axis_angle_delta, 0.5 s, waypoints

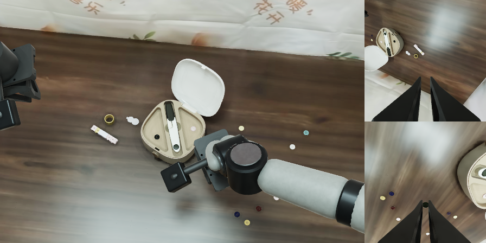R 406 1 62, 5 3 -100, 86 50 6, 9. L 449 334 232, 1 -29 -96, -28 92 -28, 14. Camera 21 21 1118, 42 5 -91, 12 -99 0

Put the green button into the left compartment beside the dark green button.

right position: 7.3 12.4 0.9; rotation: 0.46 -0.89 -0.03 6.0; gripper: 0.5
left position: 0.0 0.0 0.0; gripper: 1.5
